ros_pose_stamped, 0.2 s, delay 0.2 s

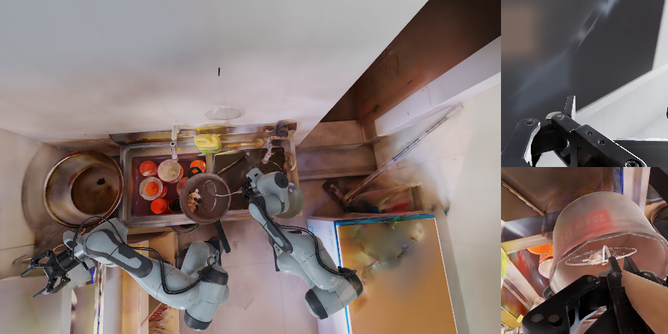R 346 -17 322, -3 46 -89, -97 21 14, 11. L 78 767 674, -52 81 29, -83 -56 7, 87. Camera 267 -11 1568, 16 -5 -99, -11 -99 3
right_pose: {position: {x: 0.3455, y: -0.0175, z: 0.3223}, orientation: {x: -0.597, y: 0.766, z: 0.197, w: 0.134}}
right_gripper: {position: 0.0110}
left_pose: {position: {x: 0.0782, y: 0.7671, z: 0.6736}, orientation: {x: -0.512, y: 0.305, z: 0.718, w: 0.359}}
left_gripper: {position: 0.0873}

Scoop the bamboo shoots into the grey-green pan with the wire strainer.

right_pose: {position: {x: 0.3313, y: -0.0288, z: 0.3160}, orientation: {x: -0.596, y: 0.755, z: 0.222, w: 0.159}}
right_gripper: {position: 0.0000}
left_pose: {position: {x: 0.0782, y: 0.7673, z: 0.6737}, orientation: {x: -0.512, y: 0.305, z: 0.718, w: 0.359}}
left_gripper: {position: 0.0875}
